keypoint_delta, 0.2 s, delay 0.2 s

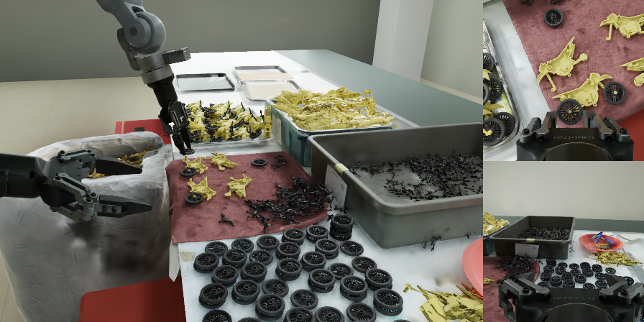R -121 235 463, 91 26 32, 32 1 -95, 102. L -141 380 965, 30 95 -7, -23 0 -97, 39. Camera 421, 0 39 92, 100 0 0

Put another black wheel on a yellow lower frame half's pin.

L495507498503501510499501488
